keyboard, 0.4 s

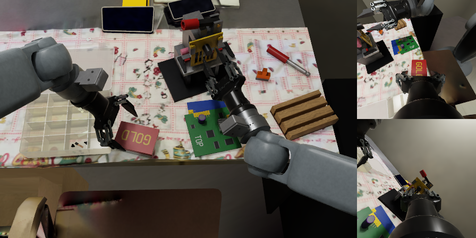R 84 714 564, -36 0 93, 66 -70 26, 43. L -122 821 397, 49 86 -13, -25 0 -97, 101. Camera 876, 0 88 47, 100 0 0

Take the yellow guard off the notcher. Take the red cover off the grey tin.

R> a4 w10 x1 L> d5 f9 s1
